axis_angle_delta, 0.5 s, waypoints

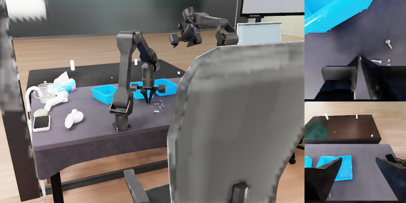R 354 -235 270, 75 -1 -66, -3 -100 -1, 85. L 222 19 13, 0 0 -100, -50 -86 0, 5. Camera -1027 516 521, 86 -36 -35, -38 -92 0

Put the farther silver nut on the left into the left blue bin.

right position: 0.0 0.0 0.0; rotation: -0.18 -0.97 0.16 0.1
left position: 0.0 0.0 1.5; rotation: 0.25 0.26 -0.93 0.5; gripper: 0.1
